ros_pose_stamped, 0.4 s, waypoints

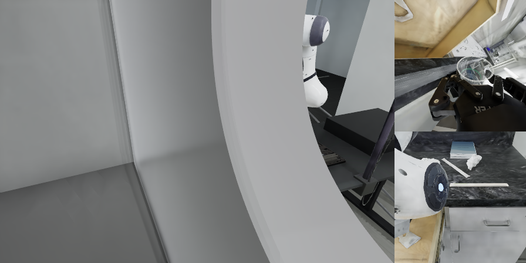R 426 407 67, 26 88 -39, -78 43 45, 77. Camera 842 876 685, -30 -82 -49, -94 35 0
pose: {position: {x: 0.4255, y: 0.4067, z: 0.0666}, orientation: {x: -0.315, y: 0.772, z: 0.430, w: 0.347}}
gripper: {position: 0.0773}

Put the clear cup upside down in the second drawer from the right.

pose: {position: {x: 0.4288, y: 0.4321, z: -0.0697}, orientation: {x: -0.523, y: 0.651, z: 0.346, w: 0.428}}
gripper: {position: 0.0771}
